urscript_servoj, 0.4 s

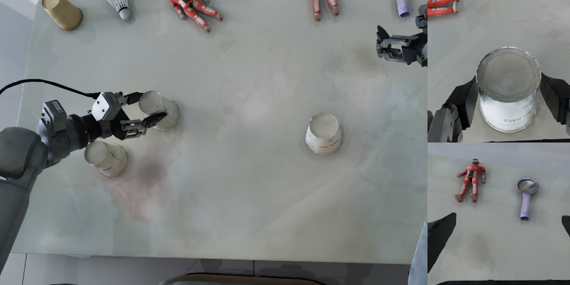R joints -66 76 51 92 -8 -28 -41, 549 -336 169, 79 21 -58, 27 -96 2, 100. L joints 69 -68 -25 -83 5 9 46, 448 156 58, 51 -58 -63, -75 -66 -1, 57. Camera 146 -200 851, 26 26 -93, 7 -97 -25
servoj([-1.1455, 1.3346, 0.8828, 1.6016, -0.1426, -0.4974, -0.7215]) # right
rq_move(0) # right
servoj([1.2127, -1.1852, -0.4384, -1.4550, 0.0895, 0.1634, 0.8037]) # left
rq_move(111) # left

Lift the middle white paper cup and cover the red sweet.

servoj([1.3198, -1.2379, -0.3635, -1.5800, 0.1476, 0.1784, 0.7480]) # left
rq_move(117) # left
